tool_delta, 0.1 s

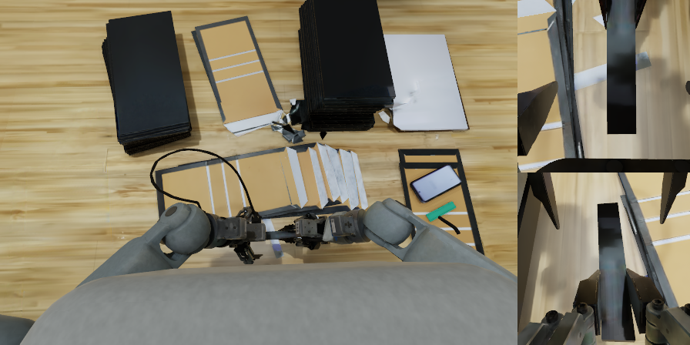R 91 805 67, -69 72 -3, -4 0 100, 22. L 35 811 65, 54 84 2, 4 1 -100, 101. Camera 946, 3 95 30, 100 -3 0

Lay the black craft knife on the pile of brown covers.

R494500494500500500478 L500499492500500500501
